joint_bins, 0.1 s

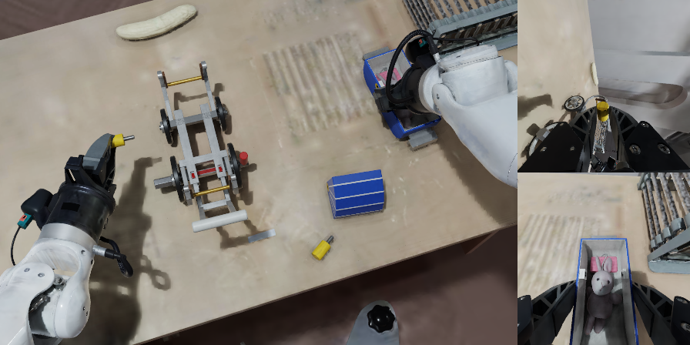R joints -24 -50 0 -47 88 36 0, 616 -343 32, 50 7 -87, 12 -99 -1, 70. L joints 36 -38 -2 -87 -169 -11 -15, 591 136 141, 87 -43 -24, 25 -2 97, 17. Camera 175 26 1003, 35 -9 -93, -26 -97 0

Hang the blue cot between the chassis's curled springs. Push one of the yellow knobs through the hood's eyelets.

128 129 128 127 128 128 128 157 128 128 128 128 128 128 128 6
